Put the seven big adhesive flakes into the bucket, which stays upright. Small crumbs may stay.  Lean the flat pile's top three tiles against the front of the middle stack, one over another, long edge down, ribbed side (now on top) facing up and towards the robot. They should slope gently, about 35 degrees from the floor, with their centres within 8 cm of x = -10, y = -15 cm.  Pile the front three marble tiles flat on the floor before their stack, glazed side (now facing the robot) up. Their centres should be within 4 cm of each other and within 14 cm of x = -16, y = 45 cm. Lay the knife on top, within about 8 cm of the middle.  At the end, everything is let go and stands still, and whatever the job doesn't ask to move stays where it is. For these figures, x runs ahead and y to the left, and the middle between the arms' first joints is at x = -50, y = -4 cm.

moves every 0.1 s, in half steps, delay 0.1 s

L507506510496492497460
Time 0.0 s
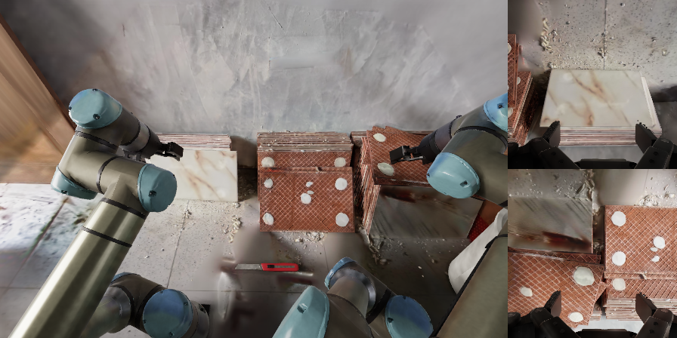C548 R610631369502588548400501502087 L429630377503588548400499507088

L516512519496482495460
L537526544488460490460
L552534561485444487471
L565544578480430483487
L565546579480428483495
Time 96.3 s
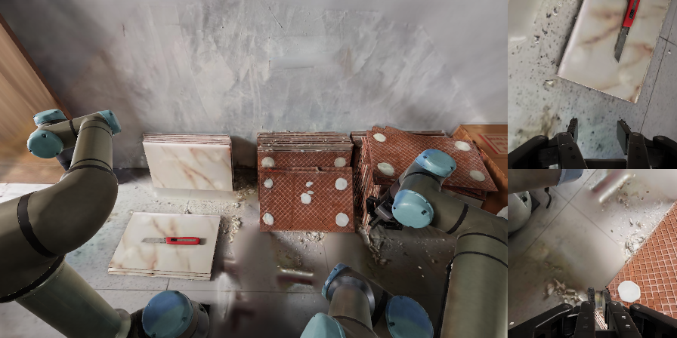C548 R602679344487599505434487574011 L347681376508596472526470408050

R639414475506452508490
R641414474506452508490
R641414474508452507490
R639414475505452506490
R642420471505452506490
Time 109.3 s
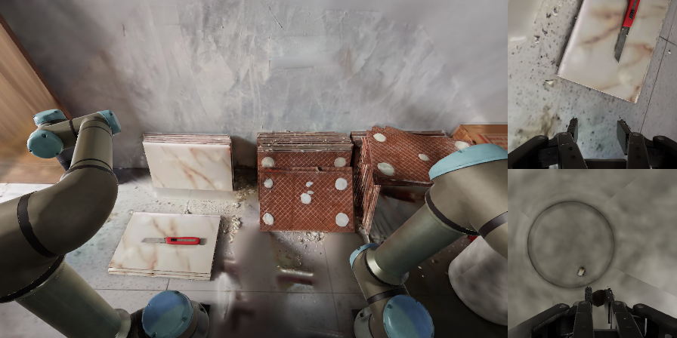C548 R697693322470595492411469467017 L347681376508596472526470408050

R463626502
R460614500
R470584499
R481564498
R493544499
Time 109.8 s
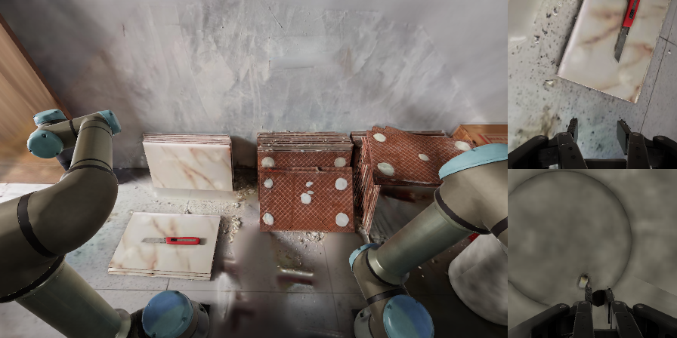C548 R690716322470595492411469467017 L347681376508596472526470408050

R494540501
R498524501500500500514
R498510501500500500511
R498502501500500500511
R497500499501500502505
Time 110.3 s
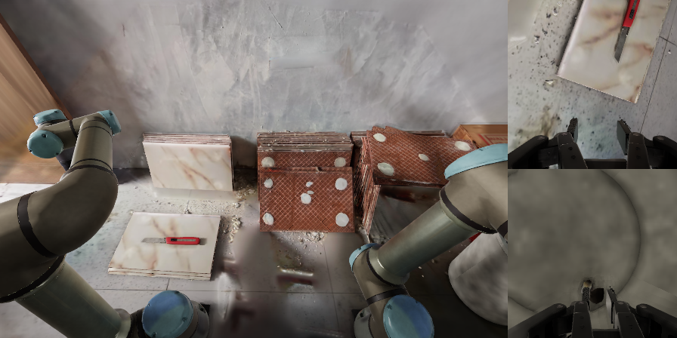C548 R690721322470595492411469467029 L347681376508596472526470408050

hold
hold
hold
hold
R503484501
R503466501
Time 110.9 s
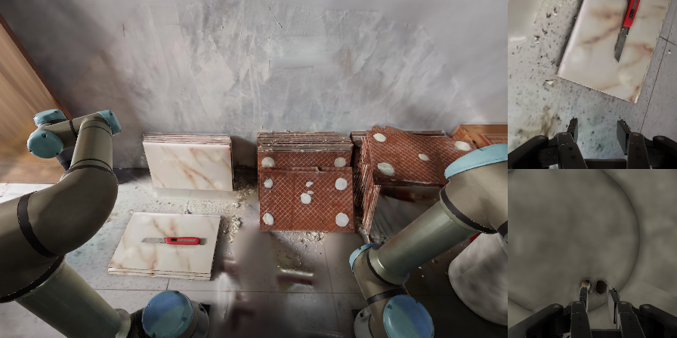C548 R690721322469595492411469467028 L347681376508596472526470408050

R517422503
R531392505
R542358504
R538348501
R520336495
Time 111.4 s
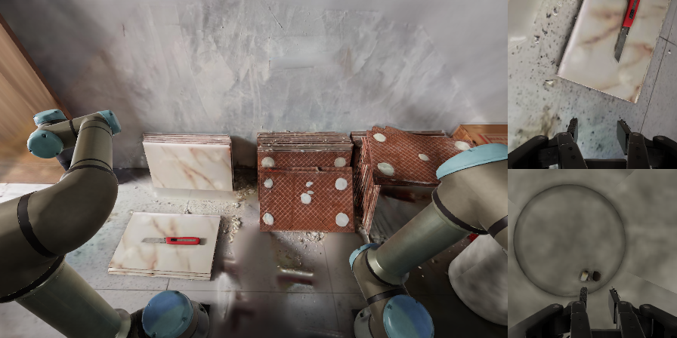C548 R696697323469595492411469467028 L347681376508596472526470408050

R502334490
R489332486
R489332486
R479336488499502498500
R470338493
